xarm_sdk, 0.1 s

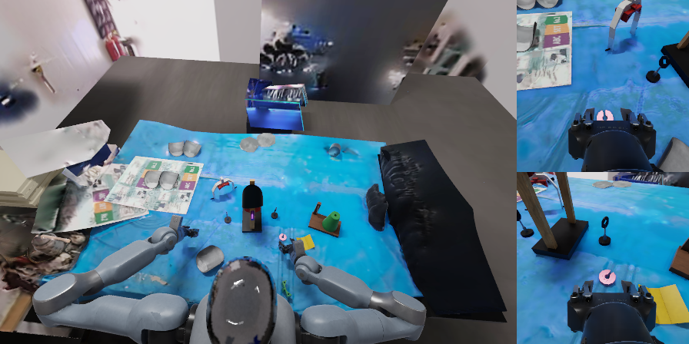R 438 -169 39, 67 22 -71, 31 -95 0, 57. L 458 322 61, 54 -13 -84, -20 -98 2, 55. Camera -56 -20 1242, 62 1 -79, 6 -100 3
right.set_servo_cartesian([437.5, -169.2, 38.7, 179.7, -44.8, 18.2])
right.set_gripper_position(473)
left.set_servo_cartesian([457.7, 322.1, 61.2, 178.6, -33.3, -10.8])
left.set_gripper_position(451)

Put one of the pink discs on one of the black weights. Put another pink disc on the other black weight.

right.set_servo_cartesian([435.6, -168.6, 39.7, 179.7, -44.8, 15.2])
right.set_gripper_position(478)
left.set_servo_cartesian([445.3, 325.7, 54.9, 178.9, -32.2, -9.4])
left.set_gripper_position(459)
